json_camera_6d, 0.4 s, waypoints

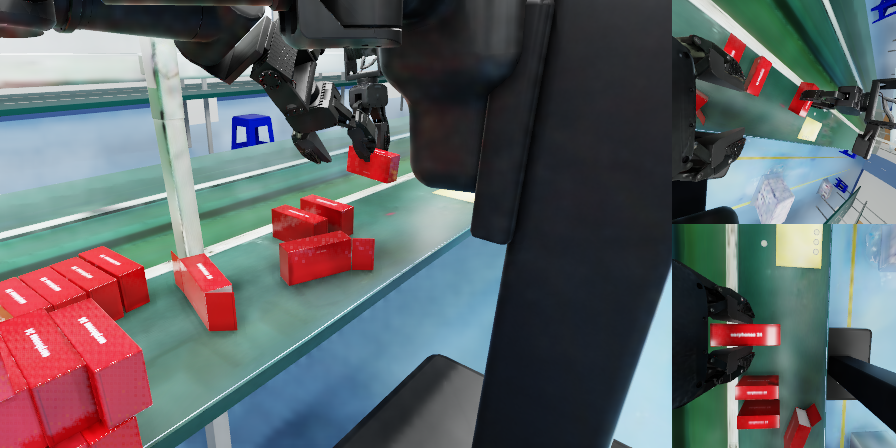R 89 -160 1029, 11 97 23, -64 25 -73, 40. L 22 -123 801, 43 47 77, 90 -10 -43, 68. Camera 375, 1 -93 -38
{"right": {"position": [0.089, -0.160, 1.029], "rotation": [0.759, 0.075, -0.647, -0.643, 0.246, -0.725], "gripper": 0.040}, "left": {"position": [0.022, -0.123, 0.801], "rotation": [0.122, -0.879, 0.461, 0.896, -0.103, -0.433], "gripper": 0.068}}

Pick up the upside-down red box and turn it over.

{"right": {"position": [0.094, -0.109, 1.054], "rotation": [0.733, 0.020, -0.680, -0.658, 0.277, -0.700], "gripper": 0.000}, "left": {"position": [0.000, -0.102, 0.779], "rotation": [0.395, -0.759, 0.518, 0.843, 0.077, -0.532], "gripper": 0.068}}
